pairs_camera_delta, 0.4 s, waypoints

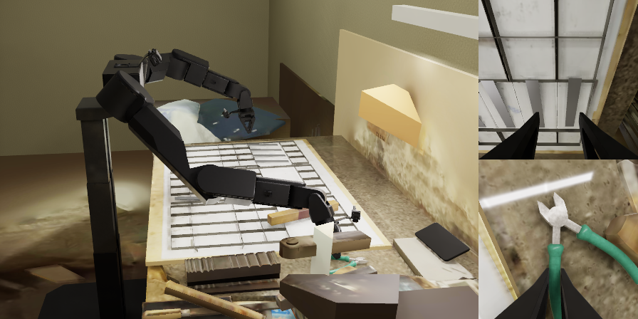R 282 273 1520, 35 94 -6, -25 3 -97, 12. L 41 -136 2391, 13 93 35, -12 -33 94, 43. Camera 781, 0 -94 -34

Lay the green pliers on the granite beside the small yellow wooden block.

R: position x=+5 y=-4 z=+3 rotation rx=+1.1 ry=-0.1 rz=-0.5 grip=-12 | L: position x=+1 y=+0 z=+0 rotation rx=+0.2 ry=-0.1 rz=-0.3 grip=+1
